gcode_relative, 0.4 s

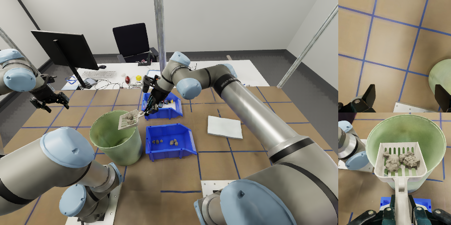R 349 54 402, -16 55 -82, 98 16 -9, 21. L 399 543 379, 0 0 -100, 25 -97 0, 88. Camera -100 -70 917, 65 2 -76, -1 -100 -3

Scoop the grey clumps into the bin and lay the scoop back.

T1 G91 G1 X-4.7 Y25.1 Z14.0 A-1.0 B-2.2 C-1.8 S0.4
